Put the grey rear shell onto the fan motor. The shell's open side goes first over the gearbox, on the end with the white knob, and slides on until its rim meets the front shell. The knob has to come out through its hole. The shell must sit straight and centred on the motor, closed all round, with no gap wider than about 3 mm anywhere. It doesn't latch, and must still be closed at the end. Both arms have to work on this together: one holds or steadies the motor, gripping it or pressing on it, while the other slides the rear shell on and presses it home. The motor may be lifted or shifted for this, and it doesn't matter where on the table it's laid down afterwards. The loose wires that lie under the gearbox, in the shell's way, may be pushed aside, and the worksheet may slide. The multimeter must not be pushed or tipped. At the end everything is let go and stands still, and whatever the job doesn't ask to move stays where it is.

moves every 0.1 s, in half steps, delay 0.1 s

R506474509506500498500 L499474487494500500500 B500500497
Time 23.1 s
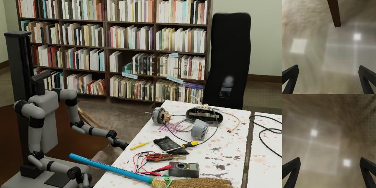C520 R437814636564566460466478409089e332760690 L490813772573567487463523410089e377760803

R518440519510500492500 L497448475488500503500
R526420522511500489500 L498428468486500501500
R524420517512500491500 L498430473486498501500
R523420519512500491500 L497428471486500501500
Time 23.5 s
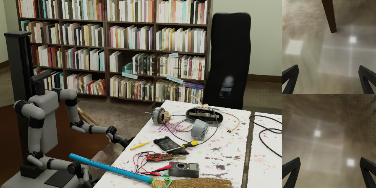C520 R438805639565567463465484408089e332760690 L490802767573566483463517409089e377760803

R527414520511500489500 L497426471486500503500
R527410520511500489500 L500422472486500503500
R526408516510500492500 L502418471487500501500
R524404512508500493500 L508406471488500498500
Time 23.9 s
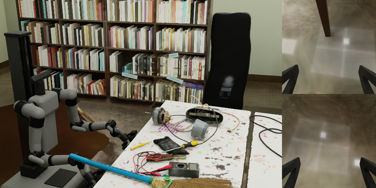C520 R441791642567567468463492407089e334760690 L489789763571566477463508407089e378759801

R524400512508500493500 L507406474489500500500
R521396509505500491500 L509404479491500499500
R520394507503500492500 L509402479493500498500e531482469
R519394503 L511400483e537478468
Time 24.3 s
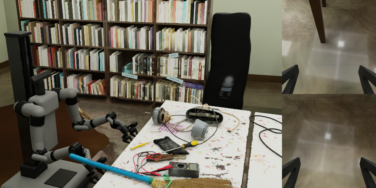C520 R445771645569567472463499407089e341756689 L490769759571565473463502407089e384756797

R519392503 L511398483496500500500
R518386502 L513390489
R517382500 L513386489
R516374498 L515380488
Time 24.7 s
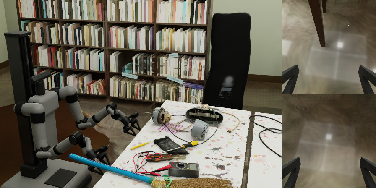C520 R447755645569567472463499407089e349751686 L492753758571566474464501407089e391751793

R517370500 L513376489
R517364500 L513372489
R515366494 L514376499
R514364486495496493500 L519376505502500495500
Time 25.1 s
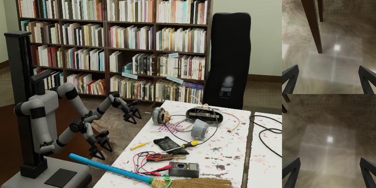C520 R450728645571565473464501407089e357737681 L494727755572563471463499407089e402737792

R505406491498502501500 L509414501503498501500
R509402496499498496500 L509412501502500499500
R503434503501502504500 L501444502502498506500
R508412499499498498500 L509422501502500499500
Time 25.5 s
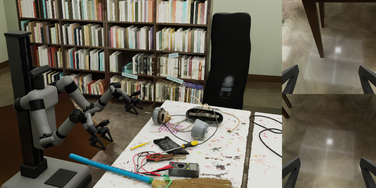C520 R452714643572564473464500407089e359723678 L496712754572562470462499408089e405723793

R505428502501502502500 L502438499502498506500
R510404498497498497500 L510416498500500500500
R504426500499502503500 L502440499502498506500
R509412496499500498500 L507418497502500499500
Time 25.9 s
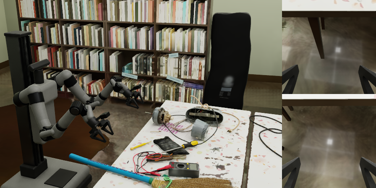C520 R453702642572564472464500407089e360712677 L497700754572562470462500407089e406711792

R504434500501502504500 L501440497502498506500
R509414501499498498500 L507422497501500502500
R503430503501502502500 L502444499502498506500
R510412498498498501500 L509422496503500501500
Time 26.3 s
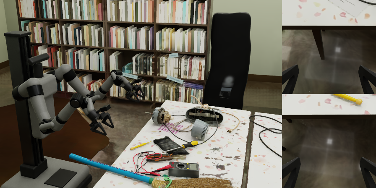C520 R454691642571564472464500407089e361700677 L498689754572563470462499407089e407699792

R505434502501502504500 L504440499504498505500
R510414498498498501500 L510420498503502501500
R503432503500502504500 L501442497504498505500
R509416496499498503500 L509424496503502503500
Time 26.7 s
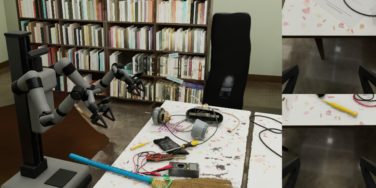C520 R455681641570566473464500407089e363688677 L500678754571564471463500407089e408687792

R506432500501500502500 L504444494502500506500
R501452504501502504500 L499460498502496506500
R506432500499498503500 L504442499504500505500
R502444499500502506500 L499454496503500507500
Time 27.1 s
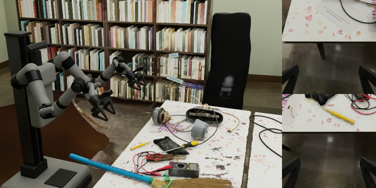C520 R456673641568568474464501407089e364677676 L501671753569566472463499407089e409677791

R509416496499498503500 L510426498504502505500
R507432502501498502500 L506442498504500505500
R501452504500502504500 L498460501504496505500
R506436500500500504500 L503442497502500506500
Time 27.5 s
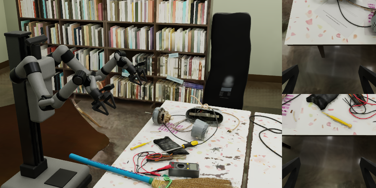C520 R457663640566570474464500407089e365663675 L502661753567569473463500407089e410663791

R505446502503502507500 L499456496504498509500
R512414497501498504500 L509424496505502507500
R506432500500500504500 L505442496505500507500
R501450504499502503500 L498458501504496505500
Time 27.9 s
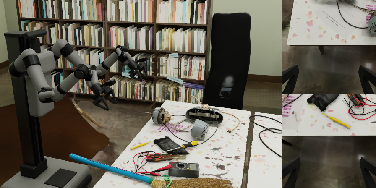C520 R458656640563574476464501407089e365653675 L503655752563573473462499407089e411653790

R506438500500500506500 L504444499505500507500
R503450503503500507500 L499458496504500509500
R509412496500498506500 L509422496506502509500
R504428500500502506500 L502438499505498507500
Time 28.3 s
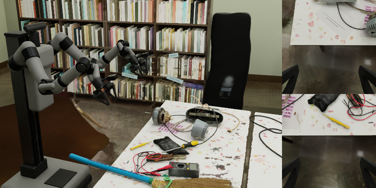C520 R459650640559578478464501407089e367640675 L504648752559576475462498407089e412640790

R510412494501500508500 L511416500505500507500
R503436501500502506500 L502444499505498507500
R503432503500502506500 L499444498506498509500
R505430502500502506500 L500438496506498509500
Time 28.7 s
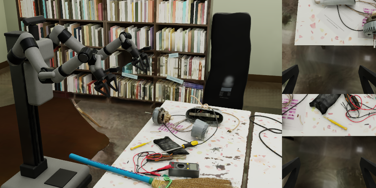C520 R460638639555581479464500407089e368623674 L505636752556580477463499407089e414623789

R500454500500498506500 L495462498503500507500
R498464505496492501500 L488472496
R489480504497482503500 L471498496497508499500
R478498500498474507500 L458522502496510501500
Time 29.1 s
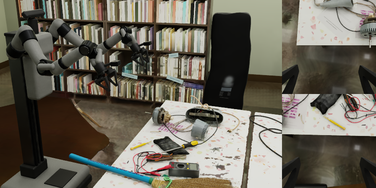C520 R459634641552583481470497405089e365612671 L503631750555580475461498408089e412617790

R472496494496468506500 L449528507496512501500
R468488491493464505500e436426441 L444528511496512501500
R467488492491464506500 L441526508494514502500
R468484491490464506500 L440530506494514502500
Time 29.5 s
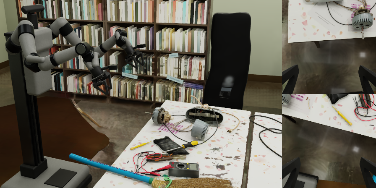C520 R453638641549587493494495400089e354601661 L492636750552578466452493412089e406625798

R472486494489462504500e447418465 L441532508496514501500
R471488492489462504500 L439534509496514501500
R469490493489464504500 L440532511496512501500
R472488494488462503500 L440532506492514501500
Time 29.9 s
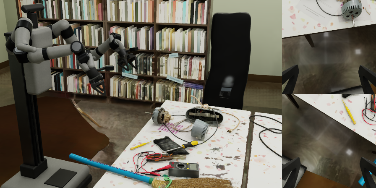C520 R447639641546589500522489403089e344589655 L481641751549576458444491418089e399633806

R473494502490460502500 L439532503492516501500
R470498501488462503500 L438532507494514502500e452528536
R470498501488462503500 L438530505493514503500e451526534
R469498504490460502500 L438530505494514502500
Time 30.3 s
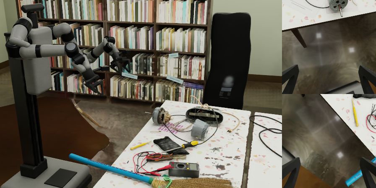C520 R441641641543590506548482414089e336583653 L468646751543574448435485425089e390639815

R468498502489462500500 L438534507494514502500
R468500500487462501500 L437530503493514503500
R467504502487460501500 L435532504493514503500
R467506504489460500500 L432532503493514503500e449486567
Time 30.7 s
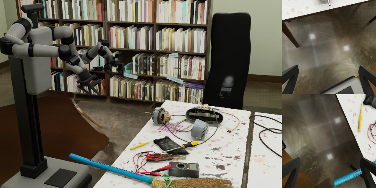C520 R435642641542590509569475432089e329579652 L456652752538571441429481432089e380641825

R465508505491462499500 L431534504493516503500e449476572
R463510504489462500500 L433534509497514503500
R464510506489462500500 L429536506495514504500
R465508505490460497500 L428534503493516505500e482386608
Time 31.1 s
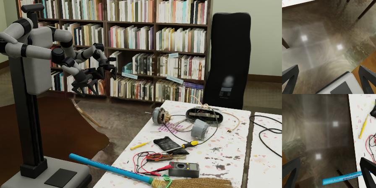C520 R429644641540591513584469456089e323577651 L443658753531567433423477441089e372633838

R465510505490460497500 L427536505496516506500
R463512504490464497500 L426540514501516504500e551252596
R477502502495480498500 L442530512501512504500e541324549
R482496498494480496500 L419548495499516509500e506418521
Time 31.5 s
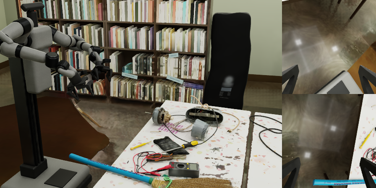C520 R423647642537591517592467479089e320575651 L435659754527563427418476448089e371613853

R480500504493468492500 L400564496499518513500
R480502499496478495500 L429552506499508513500
R481504495496480495500 L445534507497506508500
R484498502494472491500 L449518503494510502500
